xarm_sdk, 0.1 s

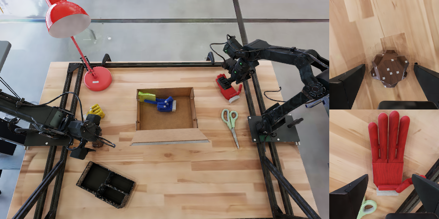R 209 -333 61, -2 -1 -100, 45 -89 -1, 67. L -44 294 25, -8 -32 -94, -97 26 -1, 73. Camera -253 8 834, 40 -2 -92, -2 -100 1
right.set_servo_cartesian([208.6, -333.5, 61.4, -179.7, 1.3, 26.6])
right.set_gripper_position(718)
left.set_servo_cartesian([-44.5, 293.7, 25.1, -179.7, -19.1, -104.9])
left.set_gripper_position(776)

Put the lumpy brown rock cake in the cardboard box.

right.set_servo_cartesian([208.7, -333.4, 61.3, -179.7, 1.3, 26.5])
right.set_gripper_position(721)
left.set_servo_cartesian([-44.9, 292.6, 20.2, -179.7, -20.2, -105.0])
left.set_gripper_position(786)
